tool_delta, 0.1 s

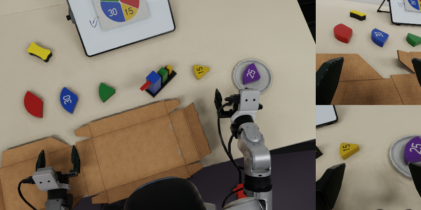R 209 865 318, -13 38 92, 99 11 9, 82. L -267 874 150, -11 14 98, 98 -14 13, 82. Camera 929, 0 95 31, 100 0 0

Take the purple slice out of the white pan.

R515534513474473512494
